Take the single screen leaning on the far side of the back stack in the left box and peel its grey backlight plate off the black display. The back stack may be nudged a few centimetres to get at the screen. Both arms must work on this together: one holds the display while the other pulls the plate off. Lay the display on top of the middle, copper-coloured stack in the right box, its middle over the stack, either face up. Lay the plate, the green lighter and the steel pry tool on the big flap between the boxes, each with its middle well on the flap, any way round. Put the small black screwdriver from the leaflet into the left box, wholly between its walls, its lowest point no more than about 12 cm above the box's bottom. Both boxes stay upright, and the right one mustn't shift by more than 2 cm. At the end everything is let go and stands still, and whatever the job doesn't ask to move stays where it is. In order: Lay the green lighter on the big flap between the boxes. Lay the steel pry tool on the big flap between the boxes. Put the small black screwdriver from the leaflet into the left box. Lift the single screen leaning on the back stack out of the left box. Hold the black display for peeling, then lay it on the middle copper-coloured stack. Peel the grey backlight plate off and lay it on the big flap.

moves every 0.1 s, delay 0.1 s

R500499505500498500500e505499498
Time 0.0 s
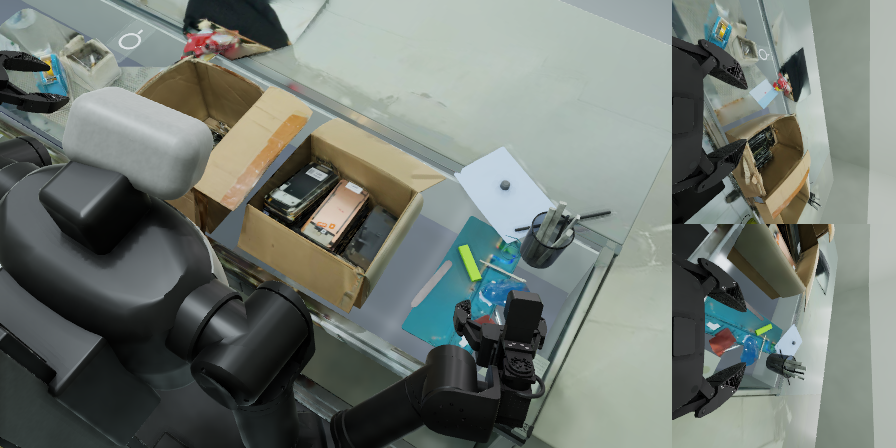C560 R569768367514559580598501483092e486759301 L370735465567560544556499417092e325744378

R500496518499491499500e519495494
R499495533498484499500e537488489
R497496540496479500500e551480486
R494501536492477502500e558472484
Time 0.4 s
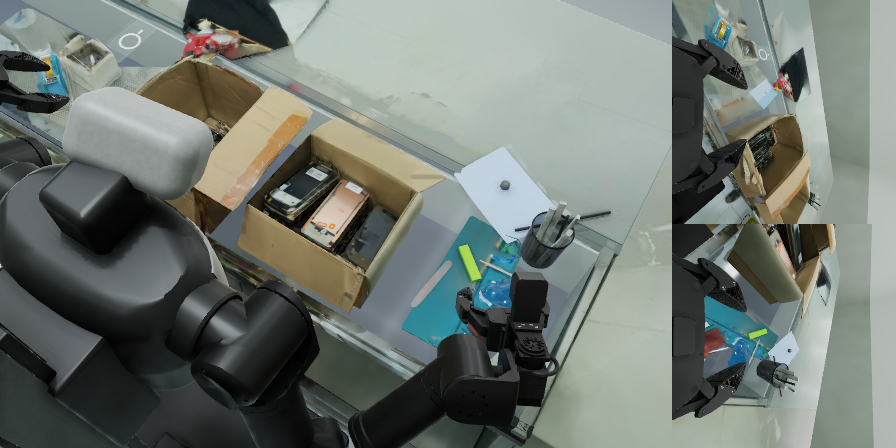C560 R568766376501560580600500498092e495756298 L370735465567560544556499417092e325744378

R494507525489478503500e559465485
R497512511487482503500e553461486
R501515499486486503500e544461487
R504513493488491503500e533466491
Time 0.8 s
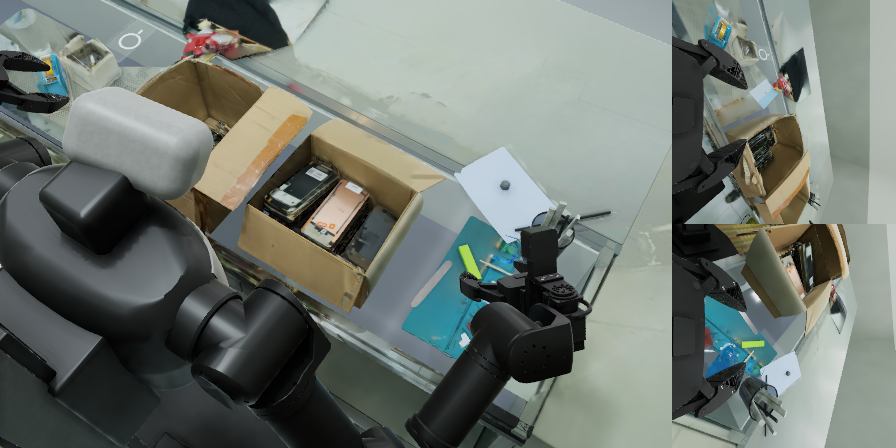C560 R566769385477570567596507526092e516743292 L370735465567560544556499417092e325744378

R504508493492496502500e519478495
R502504496497499501500e507491498
R500502499
hold
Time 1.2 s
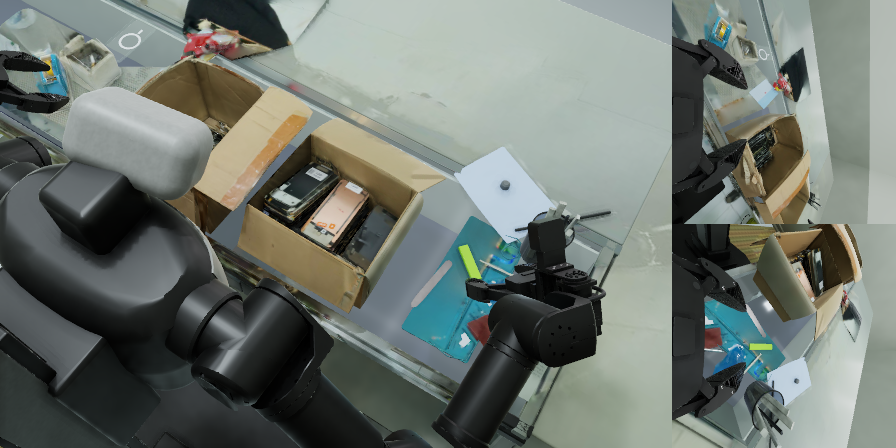C560 R567771383471575559594511531092e524735290 L370735465567560544556499417092e325744378

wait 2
R499501501499499500500e501499501
R497505504498499500500e503499504
R494509510497499501500e504500509
R491514514495499502500e506501515
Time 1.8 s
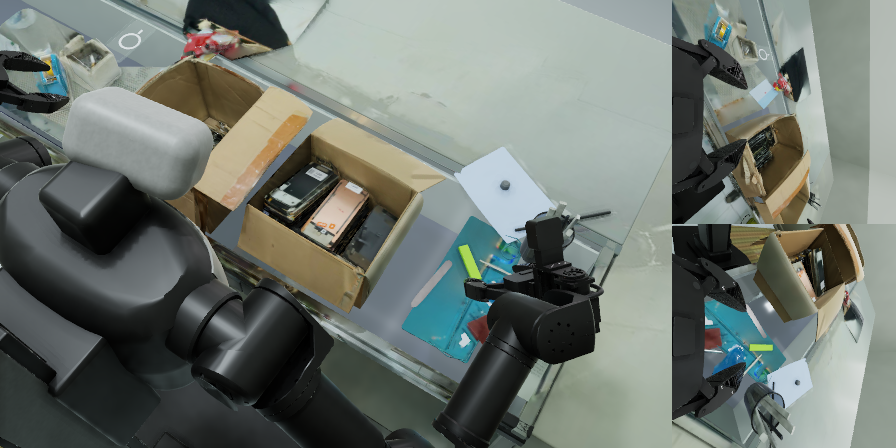C560 R566773384471576558594512532092e525735292 L370735465567560544556499417092e325744378

R488516518493498502500e507500519
R485518520492497502500e509500523
R484520522491497501500e509498525
R484521521489497500500e510497527
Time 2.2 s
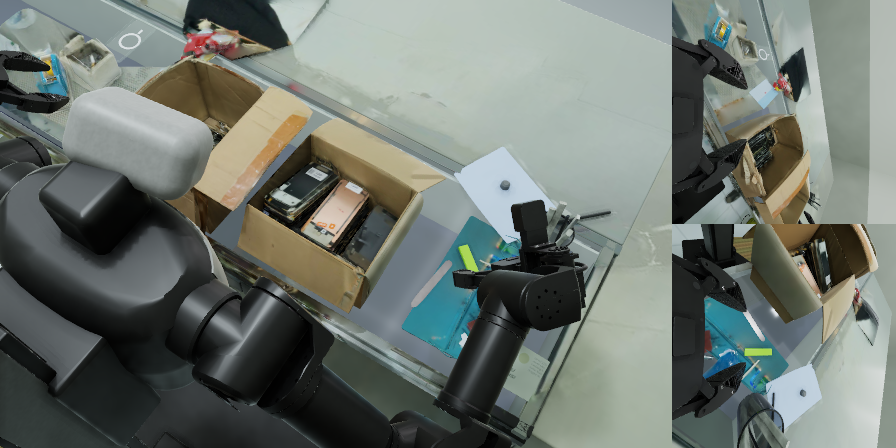C560 R562780390468581549593518532092e527735299 L370735465567560544556499417092e325744378

R486520519488497498500e510495529
R488518518488497497500e510493529
R492516515487497495500e510491529
R497513511487498493500e510489529
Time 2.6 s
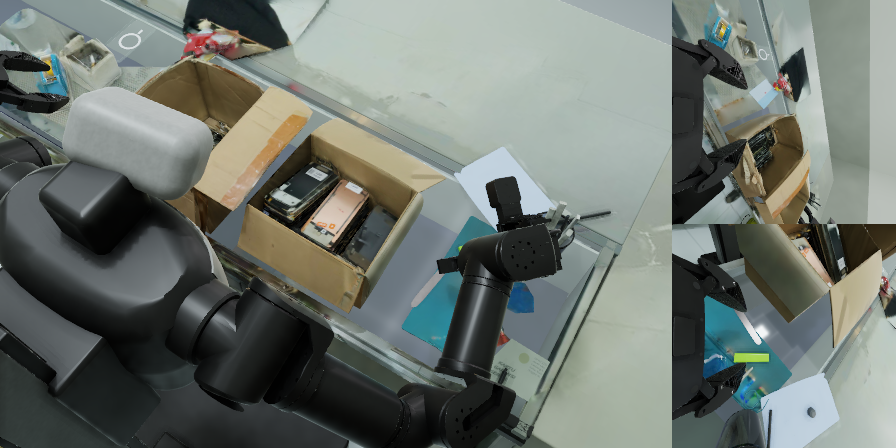C560 R557789397469589533593521531092e531732310 L370735465567560544556499417092e325744378

R502510508487498491500e509487527
R507508505488499490500e509486526
R510504503489500490500e508486523
R514501501489500489500e507486521
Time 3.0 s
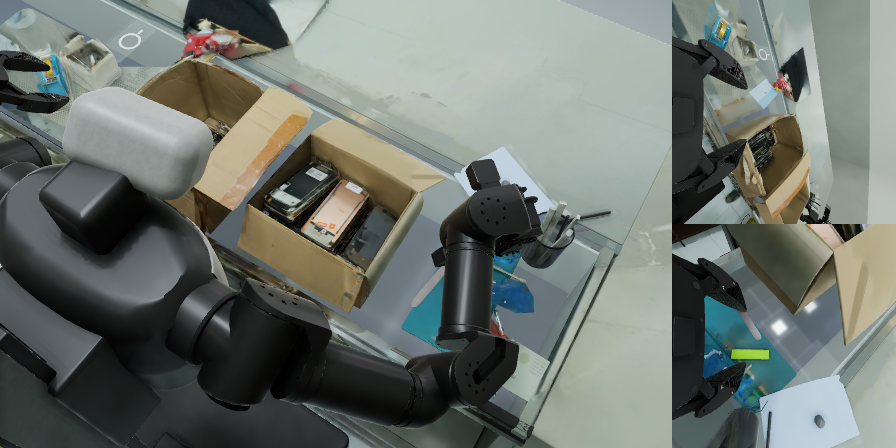C560 R559793399481597515595514528092e535728320 L370735465567560544556499417092e325744378

R515498500491500489500e506486519
R515497499493501490500e505487515
R515496498494501491500e504489512
R513496498495501493500e503492509
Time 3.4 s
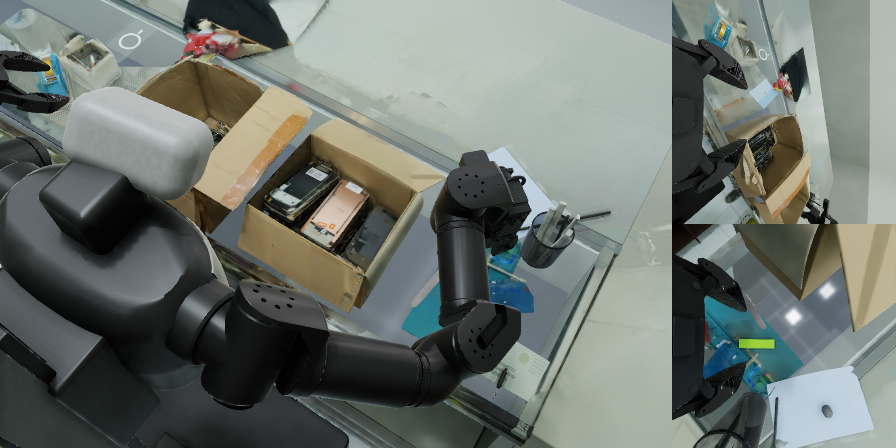C560 R565793398495600504596504526092e537723326 L370735465567560544556499417092e325744378

R508497499497500496500e502495506
R503498500e501498502
hold
hold
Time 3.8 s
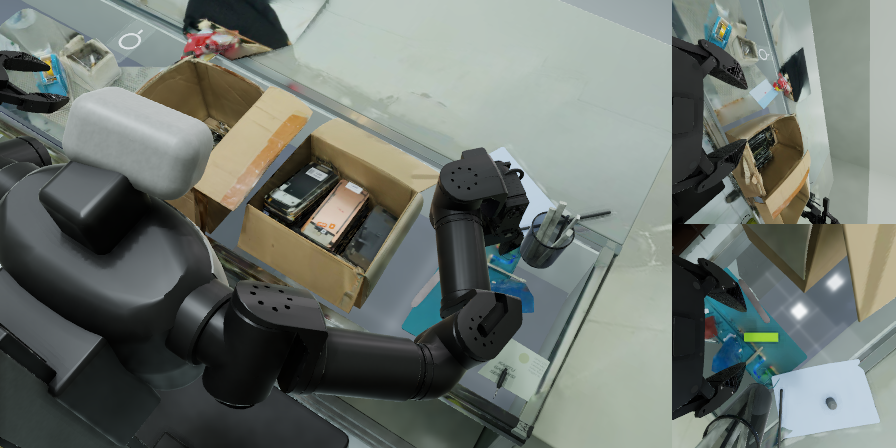C560 R567792398500600500597500526092e538721329 L370735465567560544556499417092e325744378

hold
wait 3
R500502500500500500460
R500504500500500500460
R499506500500500500460
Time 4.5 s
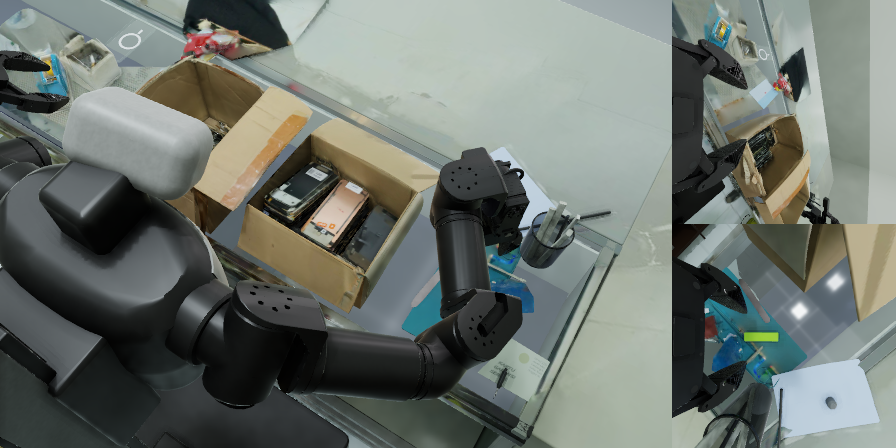C560 R568793398501600500597500526070e538721329 L370735465567560544556499417092e325744378

R499504500500500500461
R499504500500500501476
R500504500501500501486
R500505500501500500495e502497499
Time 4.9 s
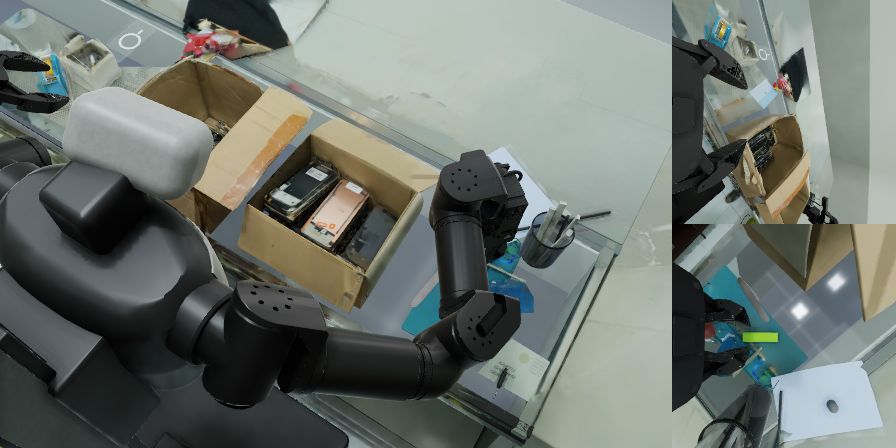C560 R568794398500600500597500526034e537722329 L370735465567560544556499417092e325744378

R500504500e502496500
R501502499
R500503499
R500505499
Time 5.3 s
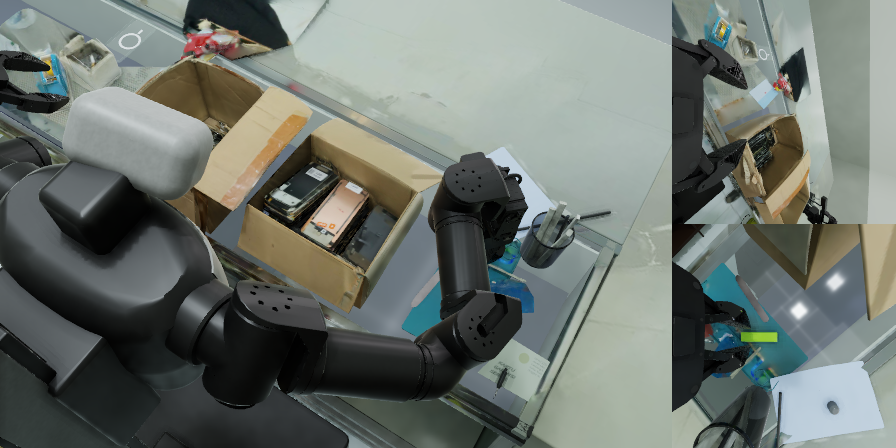C560 R568796398500600500597500526032e538721328 L370735465567560544556499417092e325744378

R500504500
R500504500
R499505500
R499505500
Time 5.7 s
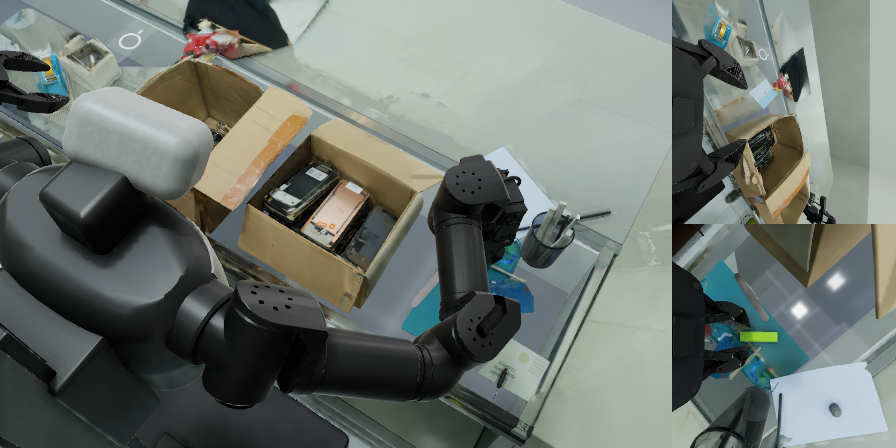C560 R568797398501600500597499526032e537722328 L370735465567560544556499417092e325744378

R499504500
R500504500
R500505500
R499505500
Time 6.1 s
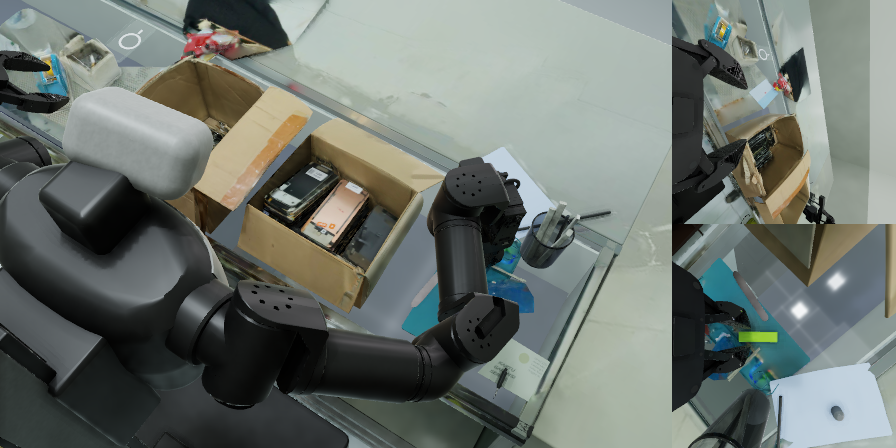C560 R568799397500600500596499526032e537723328 L370735465567560544556499417092e325744378

R499503500
R499503501
R500504501
R499504500
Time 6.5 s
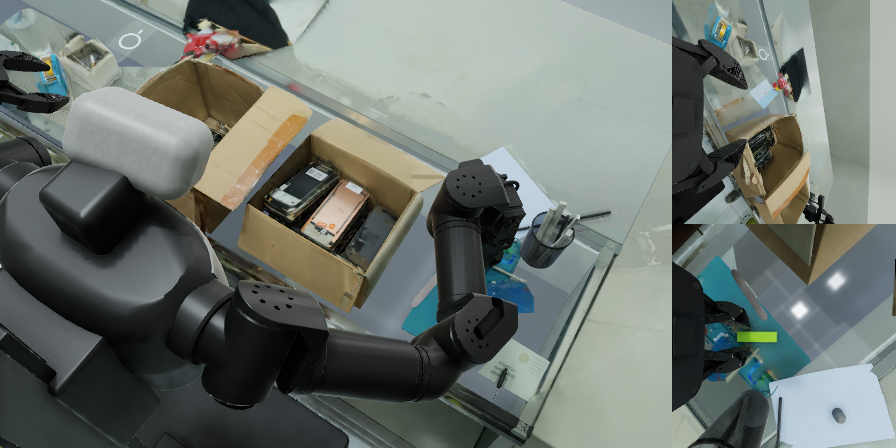C560 R568800397500600500596499526032e536723328 L370735465567560544556499417092e325744378

R499504500
R499504500
R500504500
R500500500
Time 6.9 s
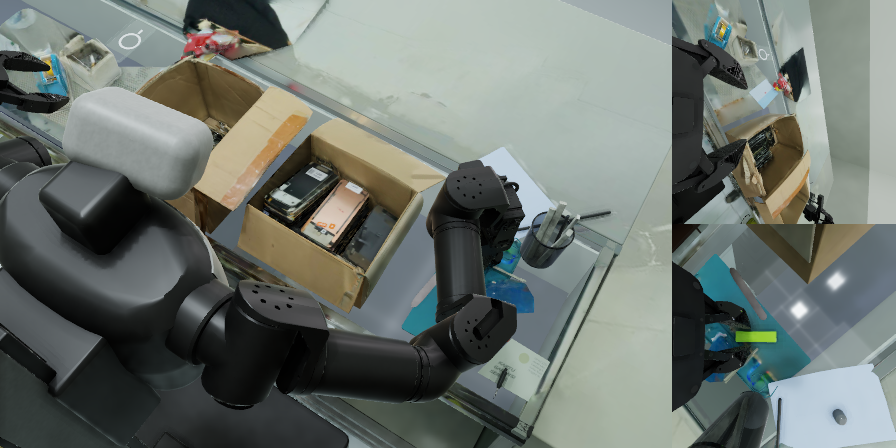C560 R568801398500600501597499526032e536724328 L370735465567560544556499417092e325744378

R500500500
hold
hold
R499501500500500500468
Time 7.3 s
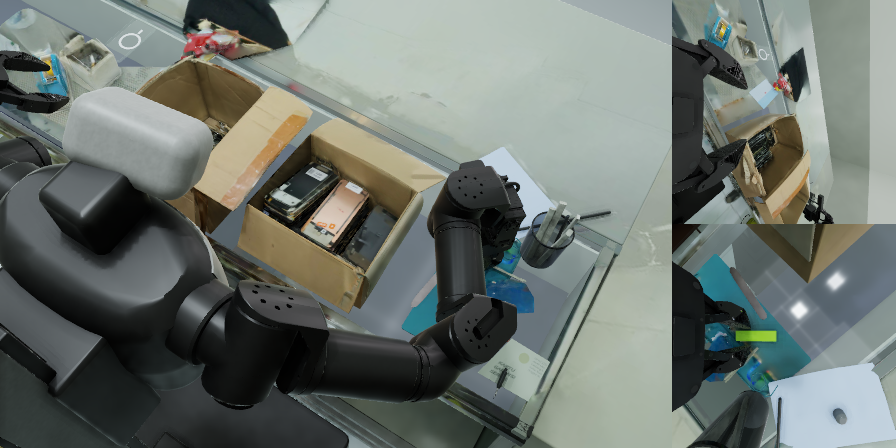C560 R568801398500600501597500526032e536724329 L370735465567560544556499417092e325744378

R499501500500500500468
R500501500500500500477
R500501499500500500481
R499501499500500500481
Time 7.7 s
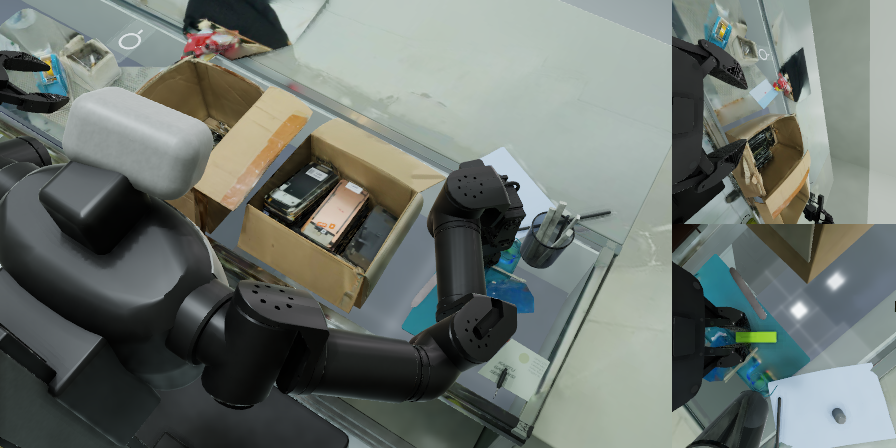C560 R568801398500600501597499526020e536724329 L370735465567560544556499417092e325744378

R499501499500500500481
R500493499
R500485499
R502465501
R501449501
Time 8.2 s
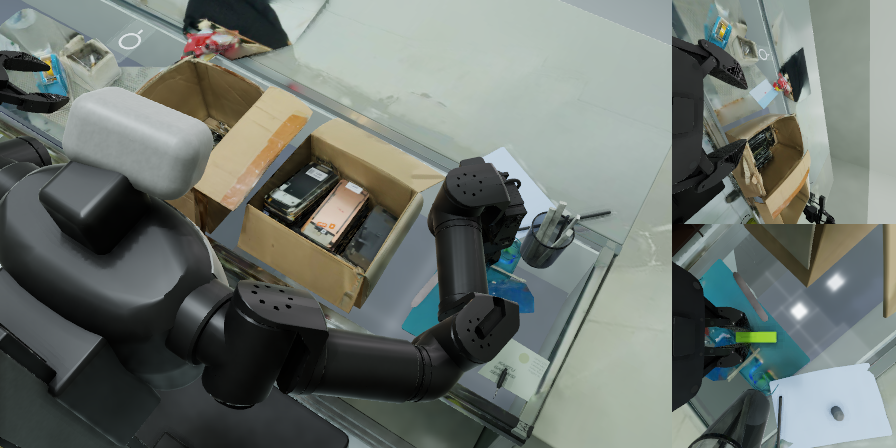C560 R567797397499600500597501526020e537721328 L370735465567560544556499417092e325744378

R503441502
R503442502
R503442502
R503442502e512455499
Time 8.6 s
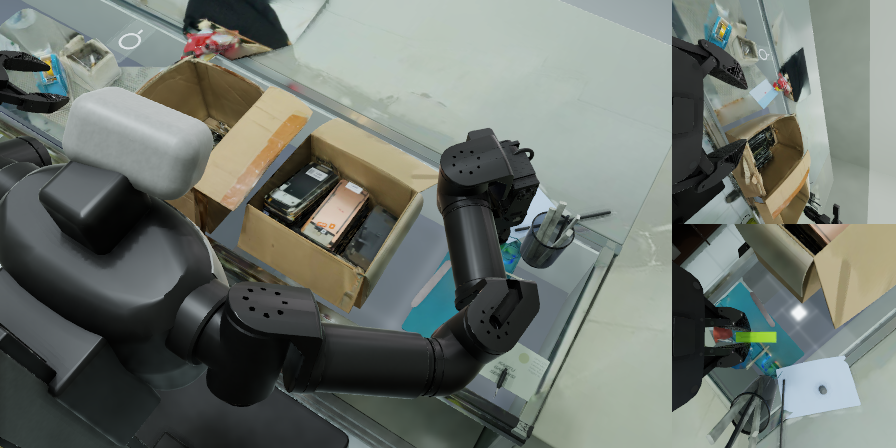C560 R567774397499600500597501526020e542709327 L370735465567560544556499417092e325744378

R503442501e510453499
R505439501
R503464501
R503487501
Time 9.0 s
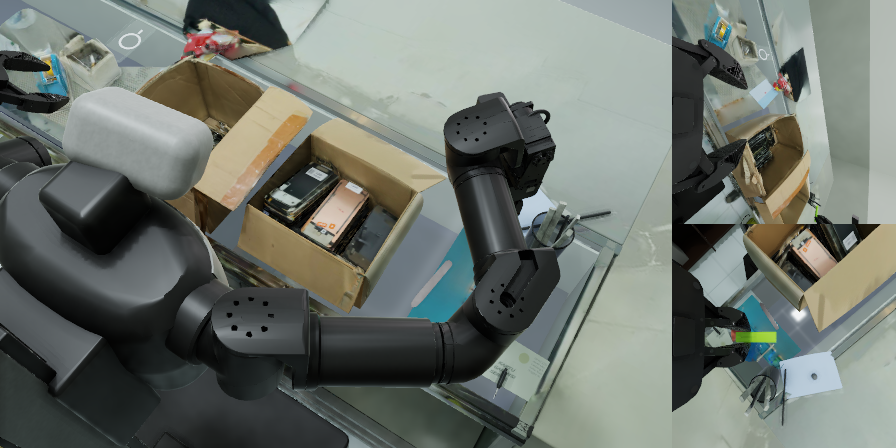C560 R568753398500600501596500526020e546694327 L370735465567560544556499417092e325744378

hold
hold
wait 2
R498500502e500500501
R492499510501498501490e499499506
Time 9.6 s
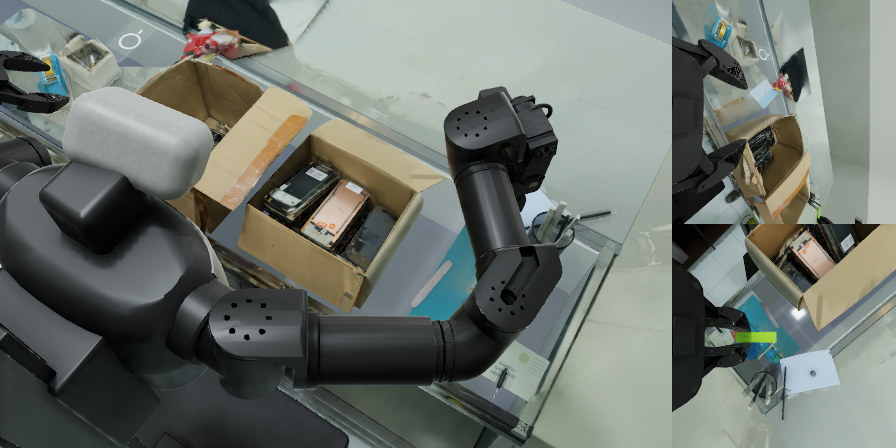C560 R568751398500600501597499526020e546692328 L370735465567560544556499417092e325744378

R483498523503495501490e498497513
R475496534504493502490e496496520
R465494541504491502490e494494527
R458492546505490502490e492492531
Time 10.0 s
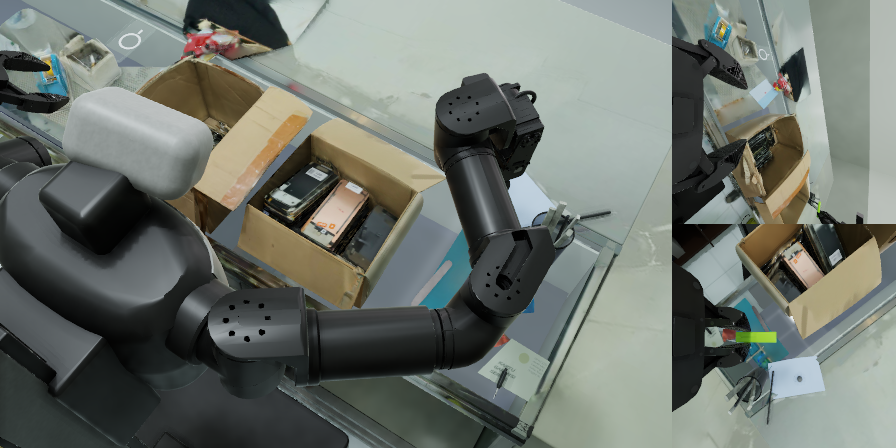C560 R558750410497600505594501534020e544690336 L370735465567560544556499417092e325744378

R449491549505489503490e489490534
R441489550505488503490e486488537
R434488548505487502490e483486539
R429487543504486502490e479484539
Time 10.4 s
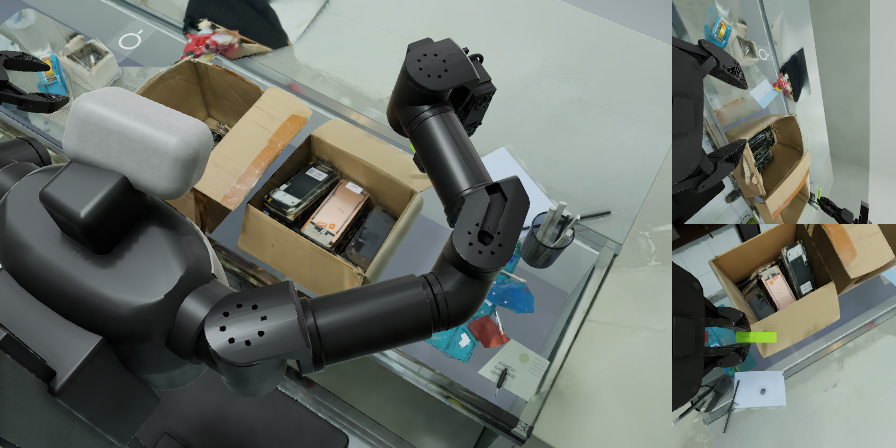C560 R538748427492599510588502548020e540686348 L370735465567560544556499417092e325744378

R425487536503486501490e476482538
R424487529502486500490e473481537
R423488522501486500490e471481534
R426490515501487499490e470482531
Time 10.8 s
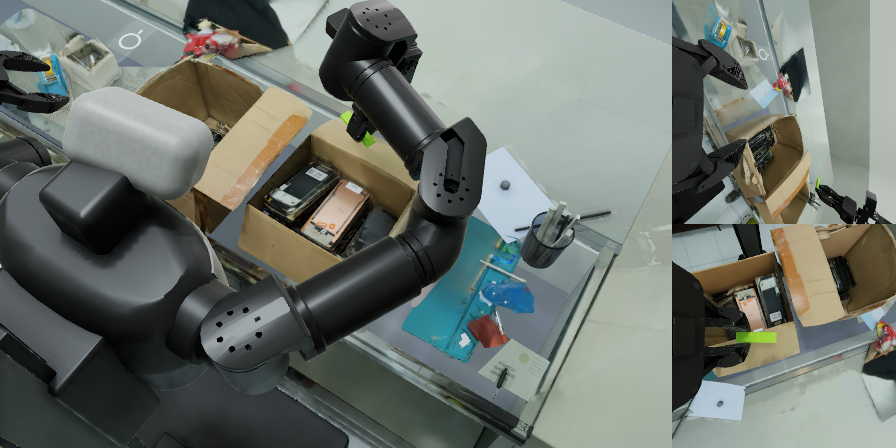C560 R506743441488599512576502564020e530680363 L370735465567560544556499417092e325744378

R431492508500487498490e470482527
R436494502500488498490e471483523
R444496497499490498490e473485519
R453497494499491498490e476488515
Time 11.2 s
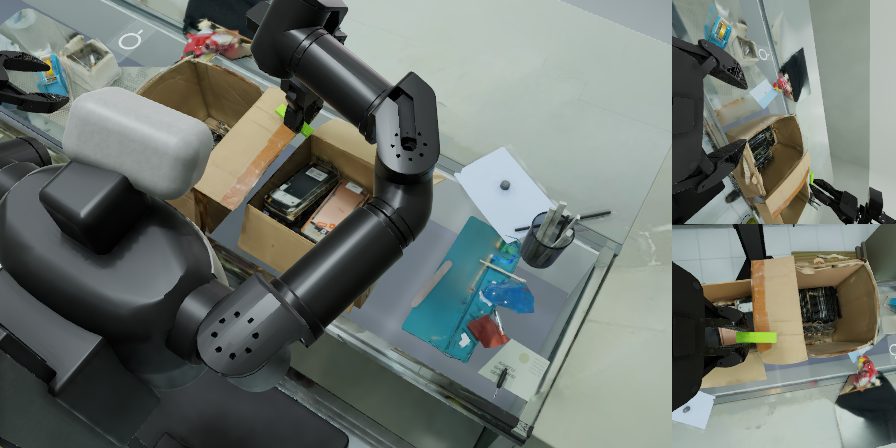C560 R478741443488599509564501577020e518673373 L370735465567560544556499417092e325744378

R464498494500492498490e480490512
R475499495500495498490e485493508
R485499497500497498490e490496505
R494499499e495498503
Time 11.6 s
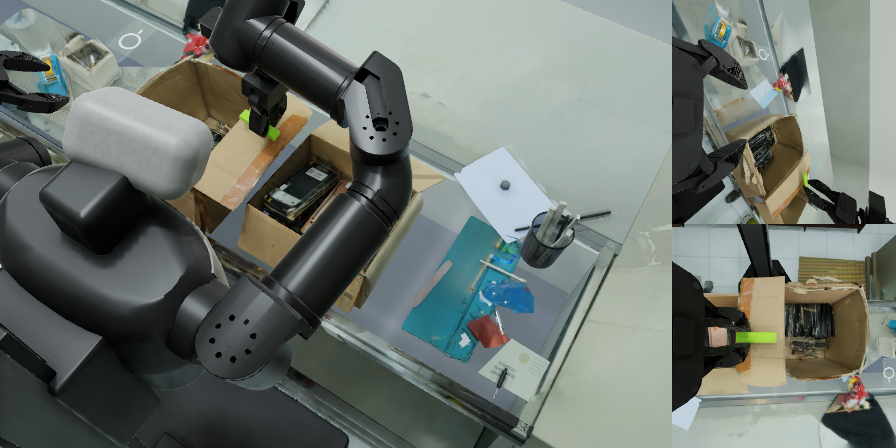C560 R465740441489599507557500582020e511669378 L370735465567560544556499417092e325744378

hold
hold
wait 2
R500506500
R499512500
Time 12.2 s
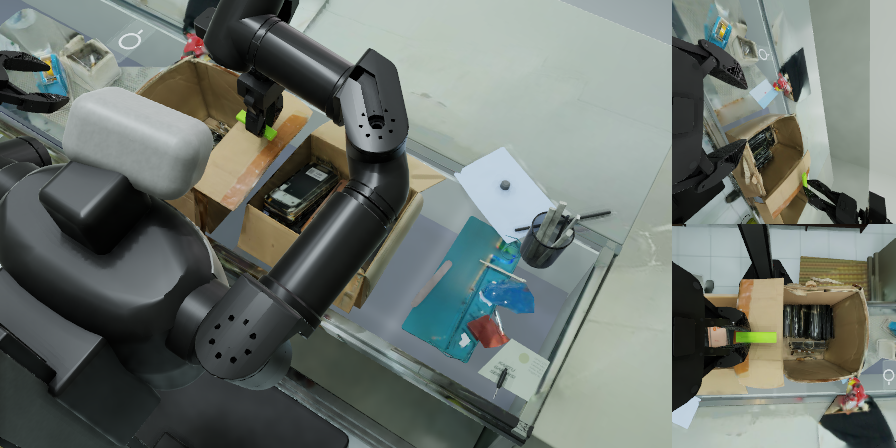C560 R464740441490599507556499583020e510669378 L370735465567560544556499417092e325744378

R499516499
R499511498e500497499
R499507499e499490498
R503503502
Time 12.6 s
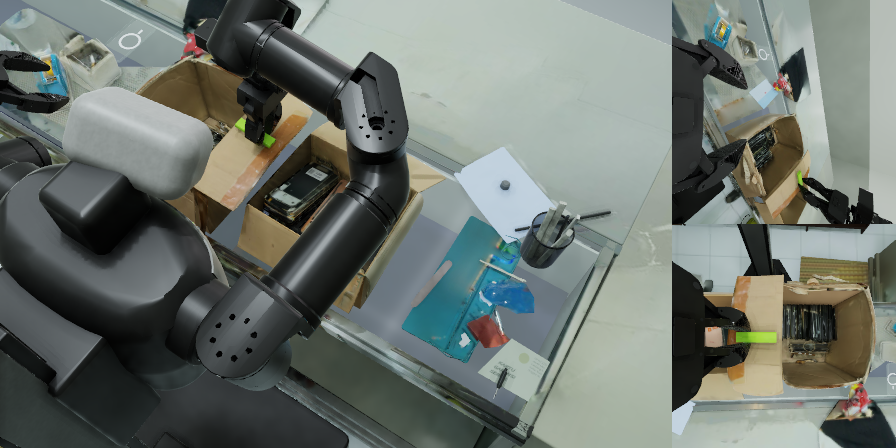C560 R463745440489599507555500583020e510670379 L370735465567560544556499417092e325744378

R502502501500501500514
R501502500500500500512
R501502500499500500510
hold
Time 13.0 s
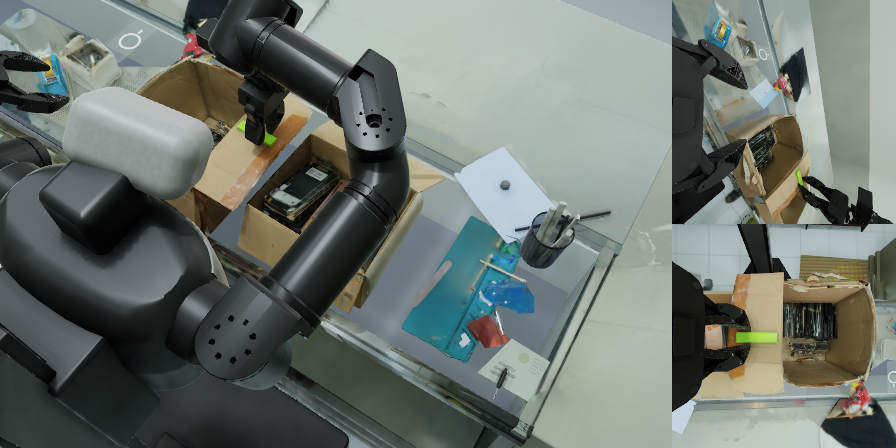C560 R464746440490599507556500583029e510669378 L370735465567560544556499417092e325744378

hold
hold
hold
R500492500
R500484500
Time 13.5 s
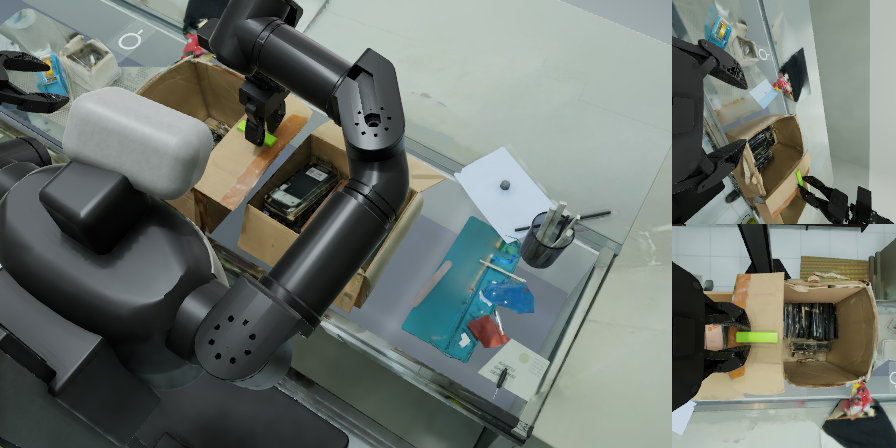C560 R464745440490599506556501583030e509666378 L370735465567560544556499417092e325744378

R500468501e493465491
R500456501e489455487
R505469504
R504490503
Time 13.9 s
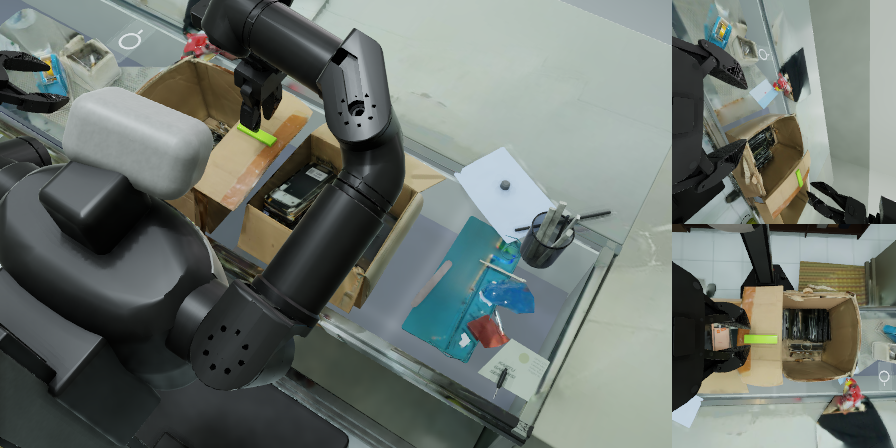C560 R463733440489599506556501583030e507657375 L370735465567560544556499417092e325744378

R501502499
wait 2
R501501499e502500499
R505503498500501500500e503499498
R512506497500503499500e505498496
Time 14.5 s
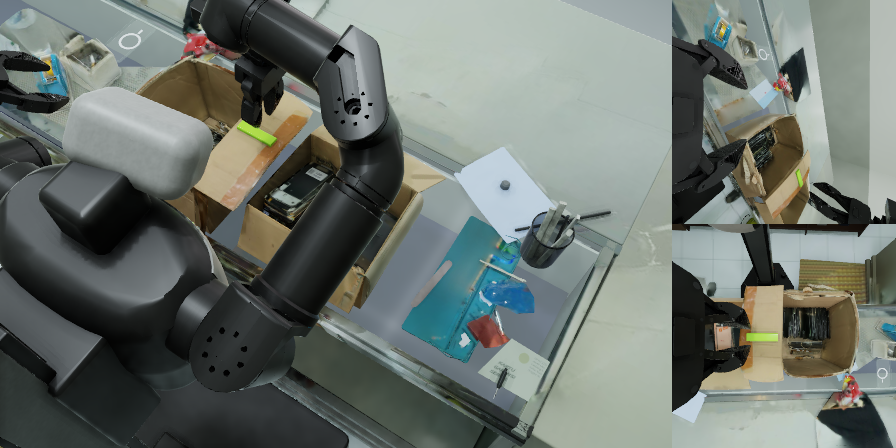C560 R464732440490599506556500583030e507655375 L370735465567560544556499417092e325744378

R520508496499505498500e507496494
R525511494499506498500e508494491
R530512493499508498500e511493489
R535513491499510498500e512492487
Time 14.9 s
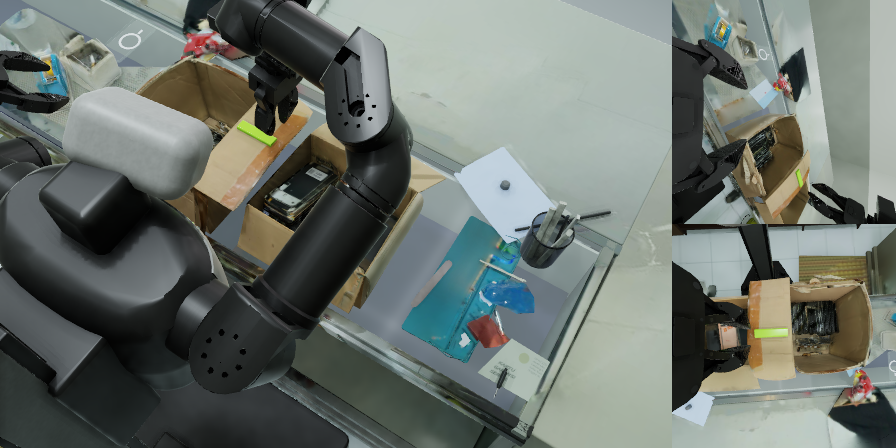C560 R473737438492600506563500578030e510653371 L370735465567560544556499417092e325744378

R538514489500512498500e513491484
R542514487500515498500e514491482
R544513485499517499500e515491481
R546512483500518500500e515491479
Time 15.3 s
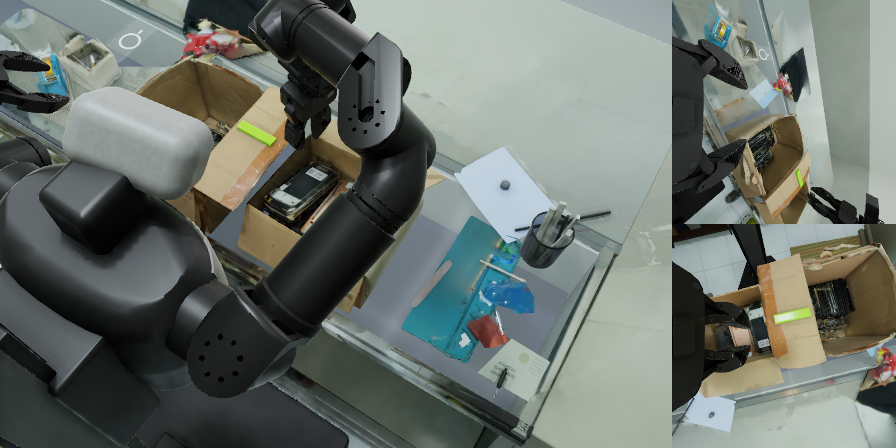C560 R486742434495600507575499566030e515650366 L370735465567560544556499417092e325744378

R548510482501520500500e516491476
R548509480500523499500e515491476
R547508479500525499500e514492476
R548507478501526500500e515493473
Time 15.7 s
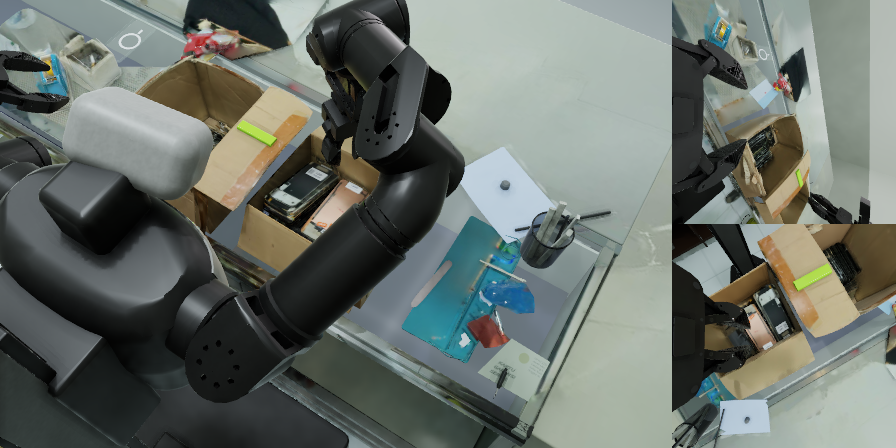C560 R504746427497600509592499540030e521647356 L370735465567560544556499417092e325744378

R548506476501527500500e515494471
R546506473500528500500e514495472
R544505472499528501500e512496472
R542504470499528501500e512497472
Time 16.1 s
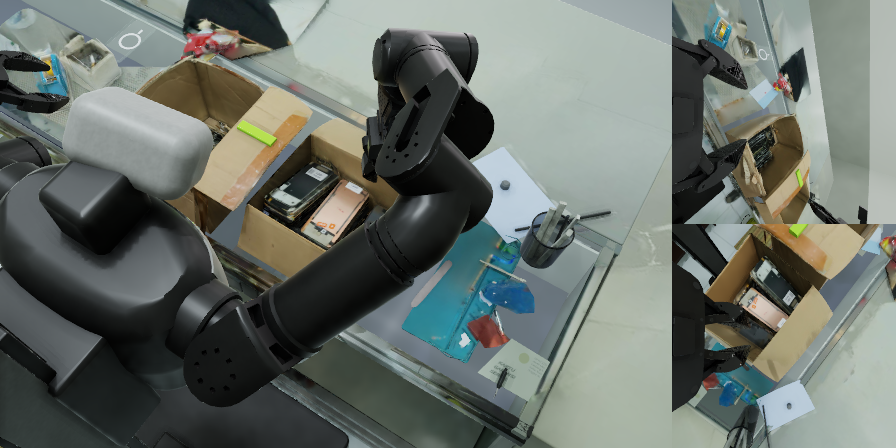C560 R522749417500599510600500502030e527645346 L370735465567560544556499417092e325744378

R539504469499527500500e511498472
R534504467497526501500e509499474
R529504467496525502500e508501477
R526504470497523501500e507501478
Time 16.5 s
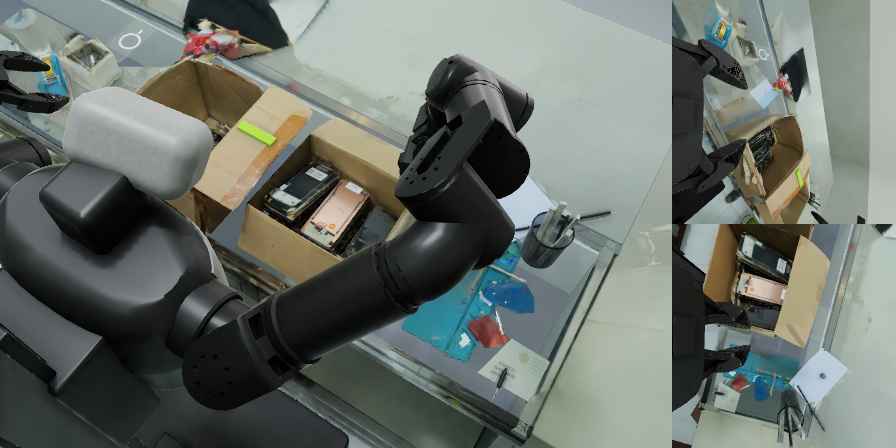C560 R537750405502600507593500464030e531644336 L370735465567560544556499417092e325744378

R521504472497519501500e506501480
R515504474497516502500e505502484
R511503479497514502500e504502488
R508502484497510502500e503502492
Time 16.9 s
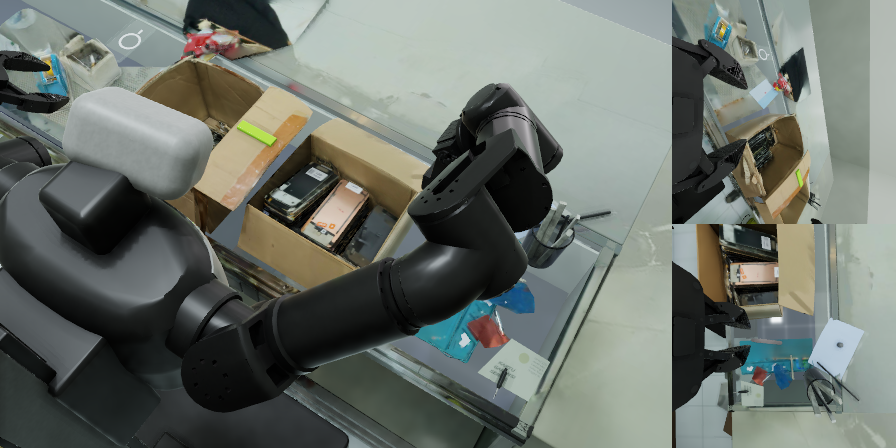C560 R545752394501600502580500440030e533645328 L370735465567560544556499417092e325744378

R504502491499505501500e502501495
R502501497e501500497
hold
hold
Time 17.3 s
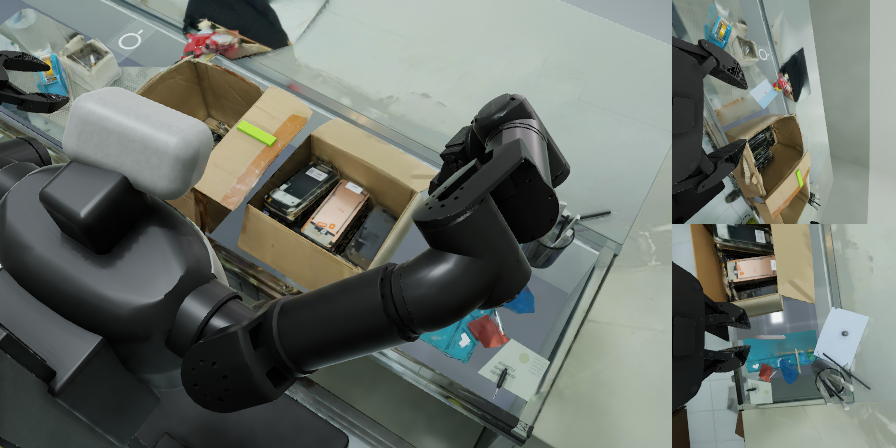C560 R546752391501600500576500435030e534645326 L370735465567560544556499417092e325744378

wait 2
R501512501e503505505
R504541502499501500500e508518515
R504574500e514533525
R499592497e516543528
